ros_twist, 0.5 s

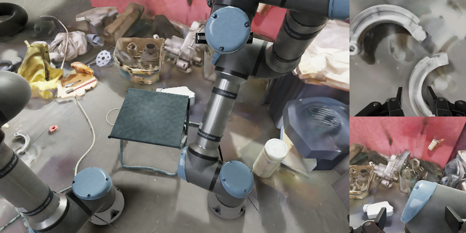R 271 -177 561, 79 -21 -58, -18 -98 11, 88. L 227 735 32, 0 0 -100, -97 -26 0, 41. Camera -341 -3 971, 63 -4 -78, -4 -100 2

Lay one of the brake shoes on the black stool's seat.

right_twist: {linear: {x: 0.000, y: 0.000, z: 0.000}, angular: {x: 0.00, y: 0.00, z: 0.00}}
right_gripper: {position: 0.088}
left_twist: {linear: {x: 0.000, y: 0.000, z: -0.009}, angular: {x: 0.00, y: 0.00, z: 0.00}}
left_gripper: {position: 0.042}
